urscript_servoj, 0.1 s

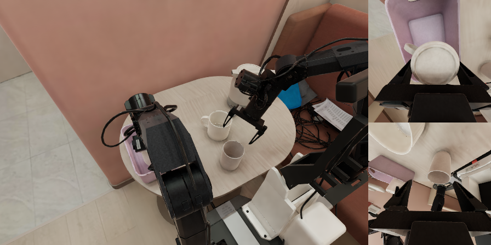R joints 49 118 -96 48 15 112, 241 23 149, -1 43 -90, -86 -46 -21, 93. L joints -4 99 -65 31 -3 8, 340 294 132, 38 -8 -92, -20 -98 0, 89. Camera -39 373 682, 58 -29 -76, -46 -89 -1
servoj([0.8633, 2.0513, -1.6818, 0.8294, 0.2597, 1.9500]) # right
rq_move(19) # right
servoj([-0.0752, 1.7199, -1.1367, 0.5486, -0.0491, 0.1368]) # left
rq_move(30) # left

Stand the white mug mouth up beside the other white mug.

servoj([0.8990, 1.8550, -1.3870, 0.4845, 0.1228, 2.0218]) # right
rq_move(17) # right
servoj([-0.0790, 1.7055, -1.3354, 0.7076, -0.1086, 0.0883]) # left
rq_move(134) # left
